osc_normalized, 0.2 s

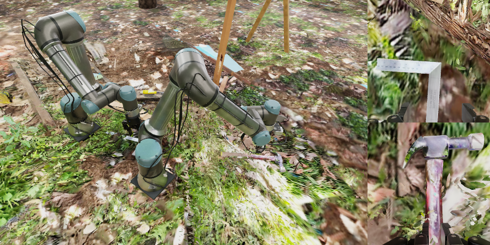R 493 -648 79, 0 0 -100, -86 -51 0, 19. L 137 -54 110, 0 0 -100, 35 -94 0, 71. Camera -418 -825 1040, 59 45 -67, 61 -79 0

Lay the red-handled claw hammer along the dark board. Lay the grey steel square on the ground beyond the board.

[0.001, 0.001, -0.040, 0.000, 0.000, 0.000, 0.39, 0.007, -0.002, -0.057, 0.007, 0.006, -0.009, -0.52]
